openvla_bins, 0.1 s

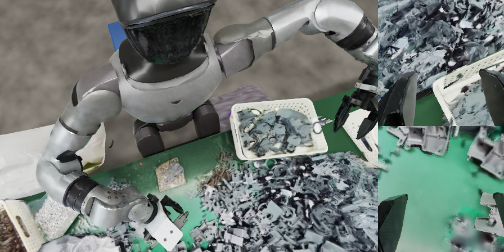R -44 257 557, 43 56 71, -64 74 -19, 69. L 382 14 508, -27 90 35, -95 -31 7, 49. Camera 668, 0 -27 -96

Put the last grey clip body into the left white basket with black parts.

124 133 128 128 130 134 218 128 128 128 128 128 128 155
